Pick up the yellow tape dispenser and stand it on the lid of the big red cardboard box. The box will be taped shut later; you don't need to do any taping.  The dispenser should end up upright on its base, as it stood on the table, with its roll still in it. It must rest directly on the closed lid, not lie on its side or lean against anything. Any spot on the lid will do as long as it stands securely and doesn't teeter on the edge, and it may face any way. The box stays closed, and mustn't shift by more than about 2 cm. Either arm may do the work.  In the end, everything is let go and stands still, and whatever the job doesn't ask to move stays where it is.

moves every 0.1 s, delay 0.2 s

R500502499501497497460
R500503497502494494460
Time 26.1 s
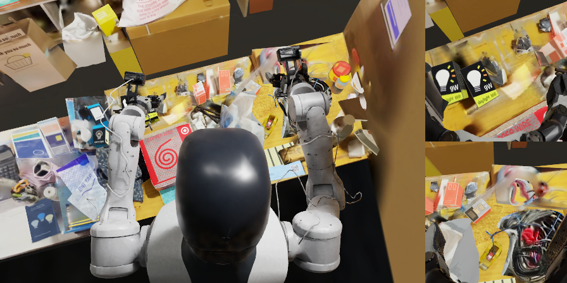C572 R558757397485558580598497521120e589772289 L435787388508558581600498492121e420778266

R501506494503489489471
R500509492505486485490e532491485
R502512490505484481500e538487483
R502514488505482478500
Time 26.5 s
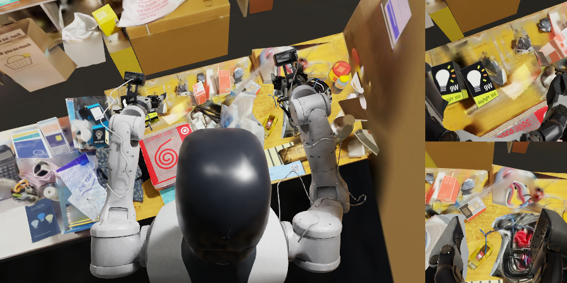C572 R558758396482556581594485532081e593771287 L435787388508558581600498492121e420778266

R501513489505482478500
R501514489505483477500
R502514489505483477500
R501514488504483477500
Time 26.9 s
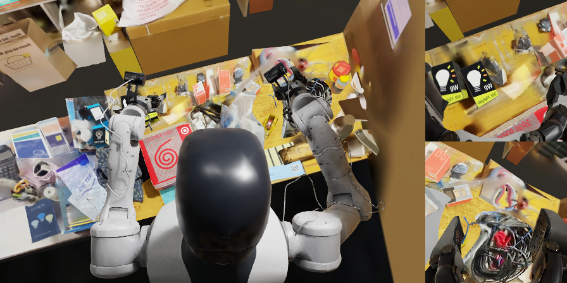C572 R558763391479556580570451552080e607765280 L435787388508558581600498492121e420778266

R501514489503483477500
R500514489503483477500
R501513489503483477500
R501513489503483476500
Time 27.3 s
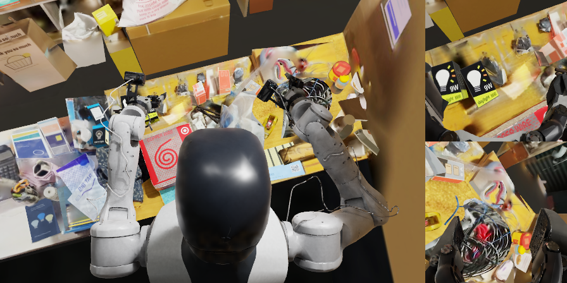C572 R558767387478559578540432562080e614760276 L435787388508558581600498492121e420778266

R501513490503483477500
R500513490502482477500
R500513491501482477500
R500512491501483477500
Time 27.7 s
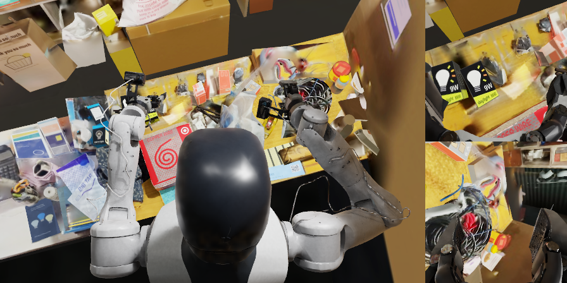C572 R558773383479563575498423564080e619753275 L435787388508558581600498492121e420778266

R500512491501483477500e511475506
R500513491500482478500e511472507
R502513492499481477500
R501512493499481478500
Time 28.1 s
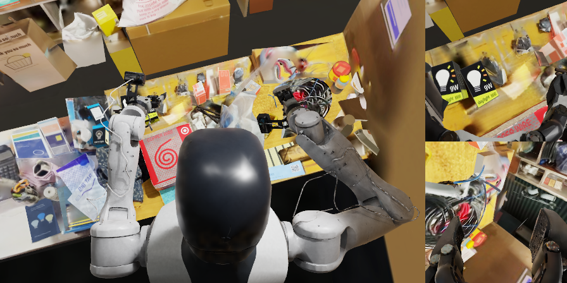C572 R557779379483569570453432556080e623745276 L435787388508558581600498492121e420778266

R501512493499481479500
R502513493498481479500
R503514494498480478500
R503512495498480479500
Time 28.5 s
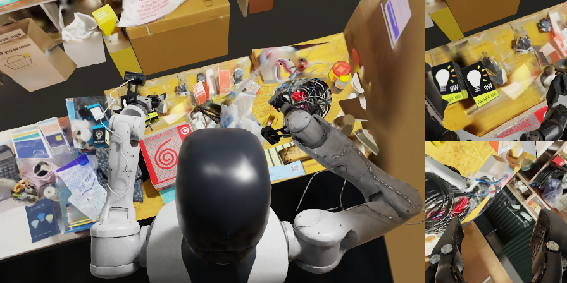C572 R557785375486575565424450541080e625738279 L435787388508558581600498492121e420778266

R503515494496481480500
R501519494494481480500
R500525495492484483500
R500529496490488487500
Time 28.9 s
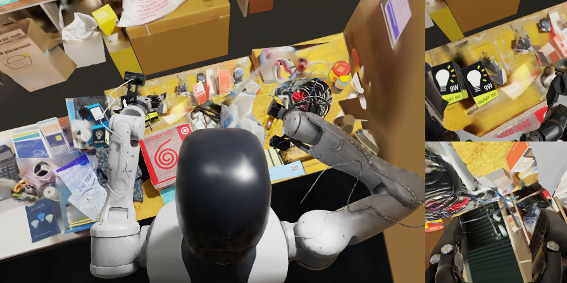C572 R558793371493583555403482515080e624728286 L435787388508558581600498492121e420778266

R500528500492494492500e487488523
R500525504495499496500e487491520
R501517506498501498500
R500512505
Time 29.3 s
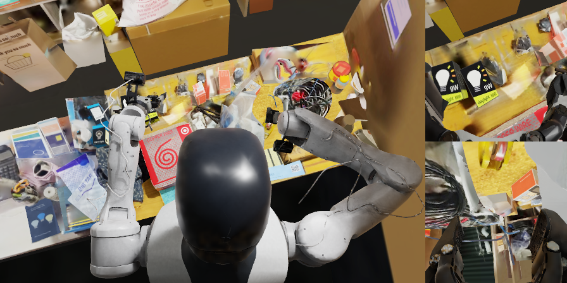C572 R557803370498589546400494506080e621725293 L435787388508558581600498492121e420778266

R500507502
R500503500e498496503
Re498495503
hold
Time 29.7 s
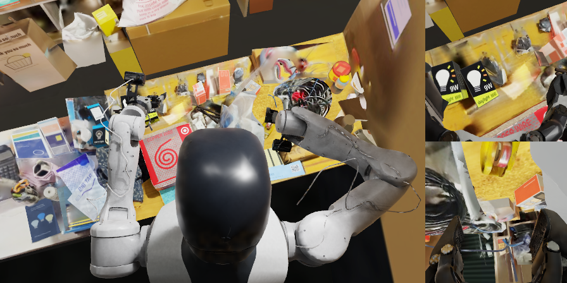C572 R557807372499589545400495507080e619725296 L435787388508558581600498492121e420778266

hold
hold
hold
hold
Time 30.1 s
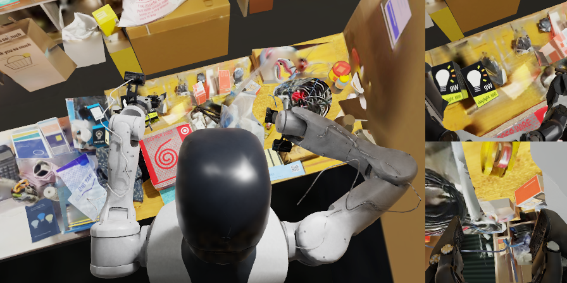C572 R558807372499589545400495507080e618724297 L435787388508558581600498492121e420778266

hold
R500506503499500499493
R499512505498501499493
R499520507497502499500
R499526509497502499500
R499526510497501499500
R498525508497501500500e486504513
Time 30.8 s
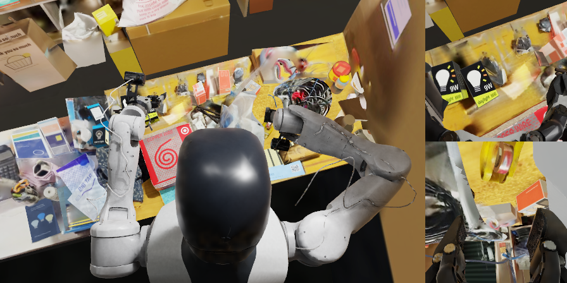C572 R557813375501591542400497508074e615725300 L435787388508558581600498492121e420778266

R499523506e488502511
R500521506
R503518506500500500500
R506519504499501500500
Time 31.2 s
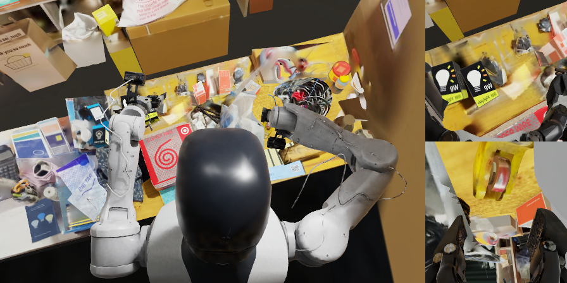C572 R555822378500592540400496509074e610728305 L435787388508558581600498492121e420778266

R508518503499501500500
R509517502
R509515502499501499500
R509514502498500498500e494499505
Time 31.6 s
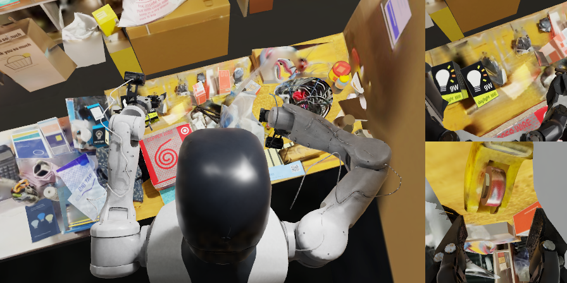C572 R554827379497592539400494507072e608730307 L435787388508558581600498492121e420778266

R509513501498500498500e493498506
R508512502498500497500
R508512502498500497500
R508511501
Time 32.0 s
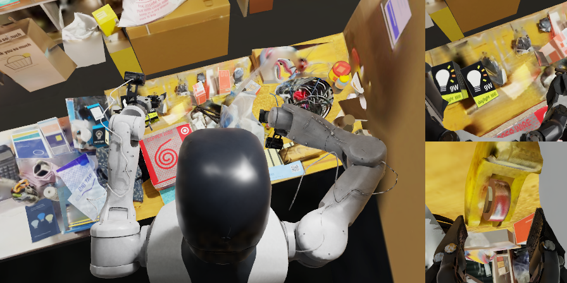C572 R554832380496593537400494506072e605731308 L435787388508558581600498492121e420778266

R508508500
R508505500
R508503500
R508502500
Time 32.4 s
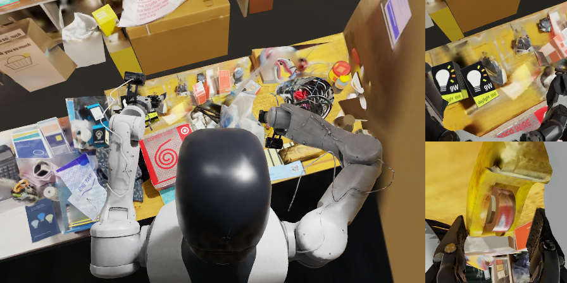C572 R554834380497593536400495505072e603731310 L435787388508558581600498492121e420778266

R507502500
R507502500
R508502500
R508502500
R505503500499500498460
R502504500499499498460
R500503500500499499460
R500503498500500500460
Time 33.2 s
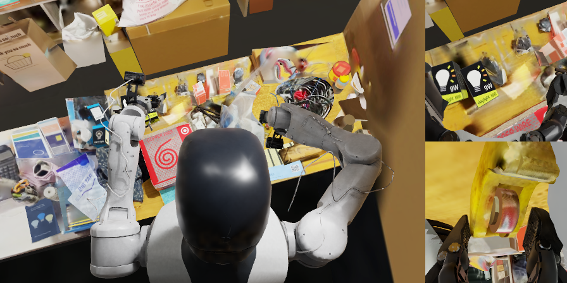C572 R555835381498593536400496505063e603731310 L435787388508558581600498492121e420778266

R501503497500500500460
R501503496499500500460
R501504496
R501503496
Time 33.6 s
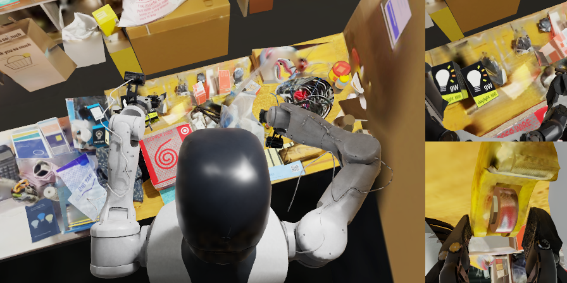C572 R554835381498593536400496505061e603731310 L435787388508558581600498492121e420778266

R501503496
R501503496
R501503496
R501503496
R501499496499497500490
R501494495499494500490
R502489493500492500490
R503485493501491501490
R504481492501490502490
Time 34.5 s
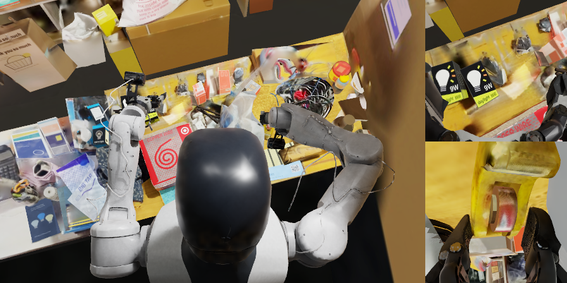C572 R555833379495594535400496497060e605729309 L435787388508558581600498492121e420778266

R505478492501490502490
R505473492501490502490
R505470491500489502490
R505467491501490502490
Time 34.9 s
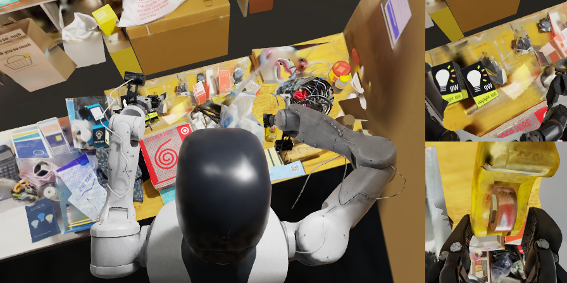C572 R556827375489593534401494484059e611724305 L435787388508558581600498492121e420778266

R505464492501491501490
R502461491501493500490e512473487
R501457493502494500490e510472487
R499457495502495499490
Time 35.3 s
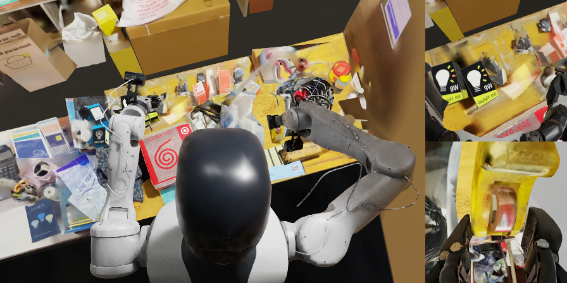C572 R558813369483594531405492470059e617716298 L435787388508558581600498492121e420778266

R499458497502497499490
R496464498502499499490
R496470501
R496478502502500499490e499484498
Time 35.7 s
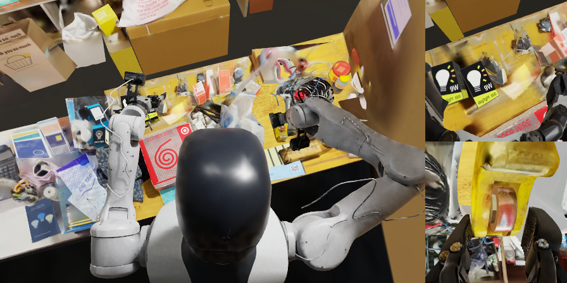C572 R558799366483594530406494466059e620708294 L435787388508558581600498492121e420778266

R497483502e498485500
R499491501
R499495502
R499498501
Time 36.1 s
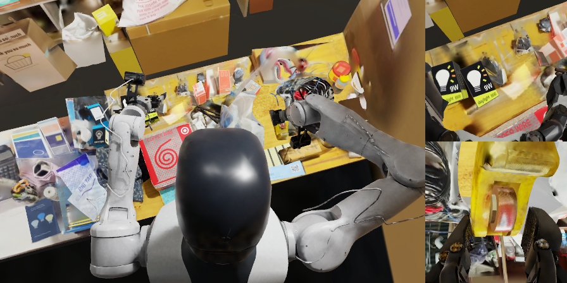C572 R557793366484594531406495466059e620704293 L435787388508558581600498492121e420778266

R499498501
R499498501
R499498501
R499498501
R499498502
R500498501
R500499501
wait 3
R496492500
R493484499
R481472497500498500490
R471466495
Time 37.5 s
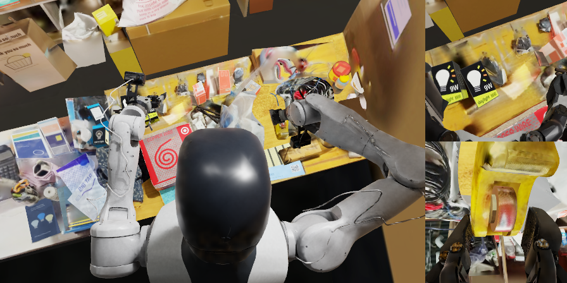C572 R556790366484594532406495466059e619702294 L435787388508558581600498492121e420778266

R456469493501497500490
R448476490501496500490
R442487487501495500490
R442495487500495500490
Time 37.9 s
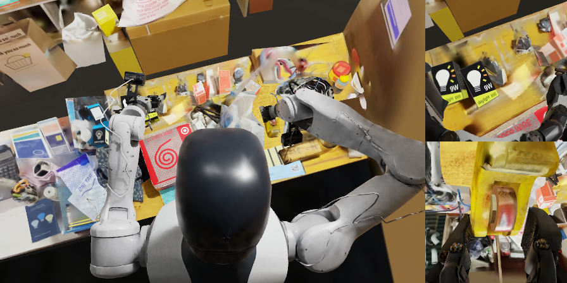C572 R541779363484594531407496464059e614698299 L435787388508558581600498492121e420778266

R441503485499495500490
R441506486500495500490
R442510486500495500490e456497527
R442513487499495500490e452498525
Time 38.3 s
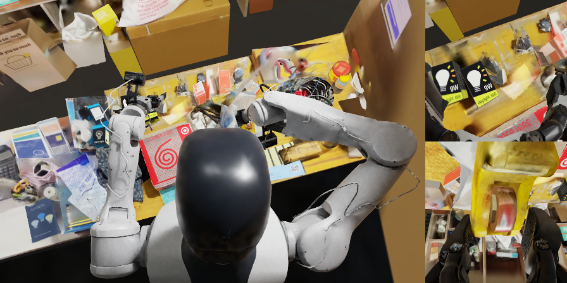C572 R521778359482594531409496459059e603696308 L435787388508558581600498492121e420778266

R445516489500495499490
R444518489500496499490
R444521488499496500490
R444523488499496500490e445509512
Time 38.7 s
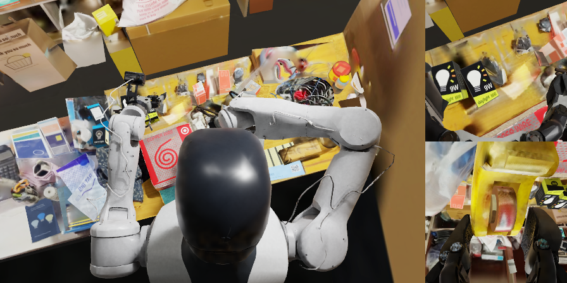C572 R495784354481594529412497453059e582697319 L435787388508558581600498492121e420778266

R447527489499496500490e445509508
R450530491500496499490
R456536491500497499490
R459541490
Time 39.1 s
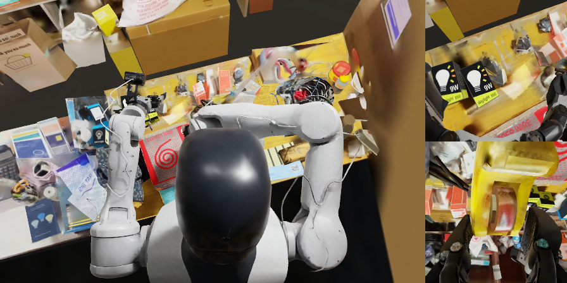C572 R476793350479594528414496449059e563702323 L435787388508558581600498492121e420778266

R469542492499498500490e460522496
R476540493e466519494
R487533498
R492528497
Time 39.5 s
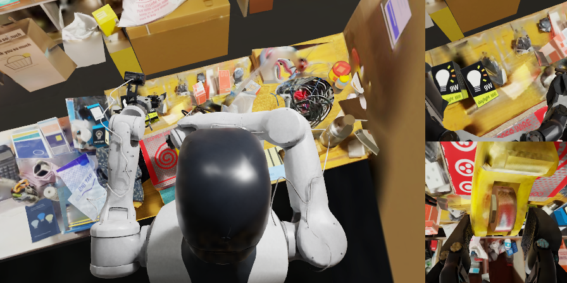C572 R461808347478594526416495446059e547711323 L435787388508558581600498492121e420778266

R496521498
R498515499
R499509500
R499507500
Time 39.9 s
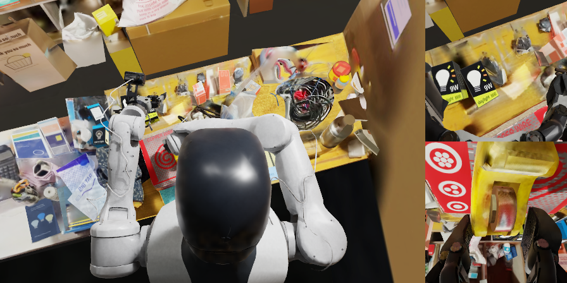C572 R458818346478594526416496446059e541717322 L435787388508558581600498492121e420778266

R499505500
R500505500
R500503500
hold
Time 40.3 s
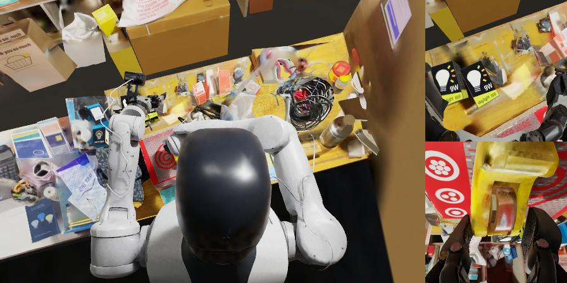C572 R457820346478594526416496446059e540719322 L435787388508558581600498492121e420778266

hold
hold
R500501500500500500528
R500501500500500500528
R500501500500500500524
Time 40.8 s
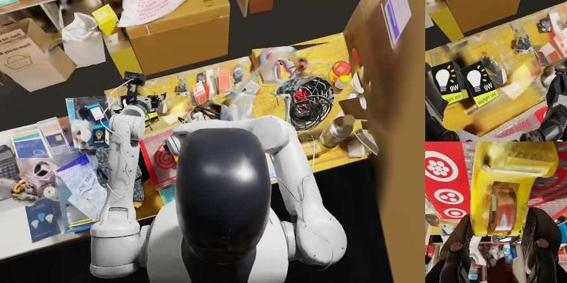C572 R457820346478594527416496446062e540720322 L435787388508558581600498492121e420778266

R500500500500499500507
hold
hold
hold
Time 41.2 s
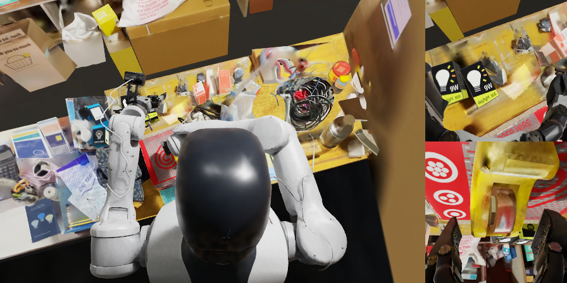C572 R457821346478594526416496445086e540719322 L435787388508558581600498492121e420778266

hold
R501492498
R502485496
R505472493
R508464490
R516463491
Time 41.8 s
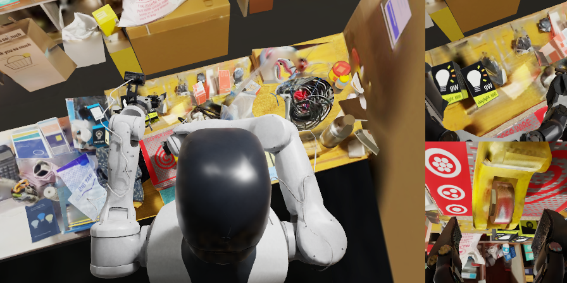C572 R458817345478594526416496445086e542717322 L435787388508558581600498492121e420778266

R524467491
R526475494e522467500
R523480495e516468497
R518488500
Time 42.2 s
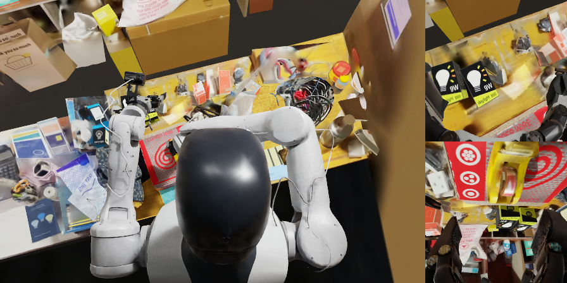C572 R466803340477594525416495446086e551706323 L435787388508558581600498492121e420778266

R511493500
R506496499
R504498500e497489497
Re495490497
